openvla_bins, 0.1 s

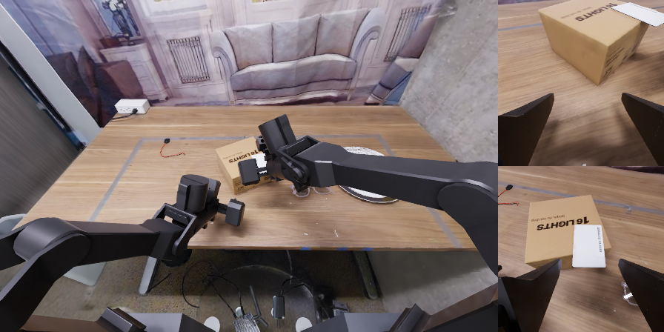R 55 0 566, -18 -2 98, 96 -20 17, 72. L -86 95 590, 27 -17 95, 95 22 -23, 86. Camera 542, -1 -69 -73

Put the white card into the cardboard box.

128 131 133 128 128 128 214 128 128 128 128 128 128 239
